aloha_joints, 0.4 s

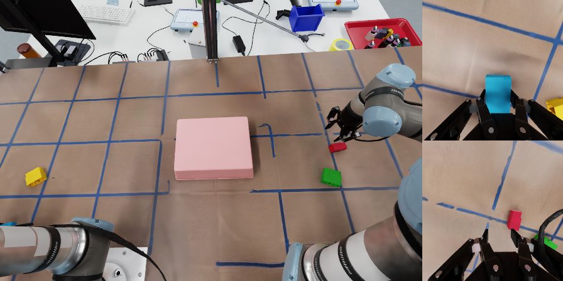R joints 63 -72 111 -126 -88 45, 524 -480 61, -5 6 -100, -95 -32 3, 56. L joints -5 -97 -129 -45 90 -19, 168 787 57, 0 0 -100, 97 25 0, 57. Camera 173 -25 802, 41 5 -91, -1 -100 -5
[-0.087, -1.687, -2.245, -0.778, 1.563, -0.335, 0.65, 1.102, -1.257, 1.946, -2.200, -1.538, 0.780, 0.64]

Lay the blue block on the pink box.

[-0.087, -1.687, -2.245, -0.778, 1.563, -0.335, 0.18, 1.028, -1.344, 2.103, -2.344, -1.571, 0.873, 0.65]
